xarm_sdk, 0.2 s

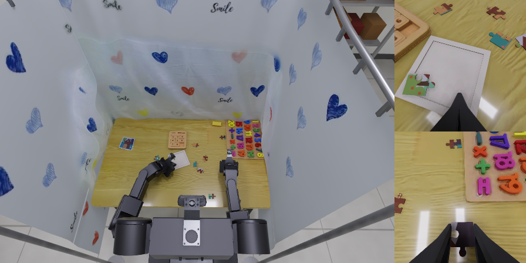R 475 -194 56, 70 -3 -72, -3 -100 1, 28. L 473 119 15, 48 -58 -66, -77 -64 0, 0. Camera -145 -12 1288, 56 0 -83, 1 -100 1
right.set_servo_cartesian([475.3, -194.0, 56.1, 179.2, -44.3, -1.2])
right.set_gripper_position(239)
left.set_servo_cartesian([473.4, 119.3, 14.8, -179.6, -48.9, -50.5])
left.set_gripper_position(0)

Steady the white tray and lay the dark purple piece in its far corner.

right.set_servo_cartesian([485.7, -156.7, 68.9, 179.4, -45.0, 5.7])
right.set_gripper_position(199)
left.set_servo_cartesian([471.1, 119.3, 11.0, -180.2, -48.2, -50.1])
